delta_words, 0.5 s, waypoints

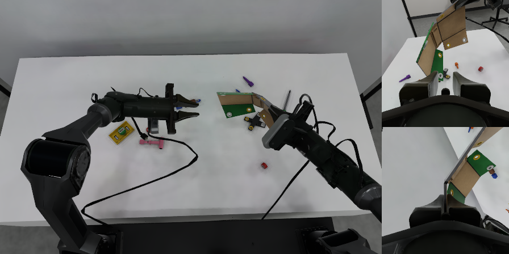R 210 666 318, -39 40 83, -46 69 -56, 3. L -6 716 345, 92 38 11, 6 14 -99, 22. Camera 954, -2 93 38, 100 2 0

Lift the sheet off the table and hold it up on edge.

R left 25 up 20 near 27 tipaway 7 ccw 9 tipleft 2 close 3 L right 1 away 4 ccw 1 close 1
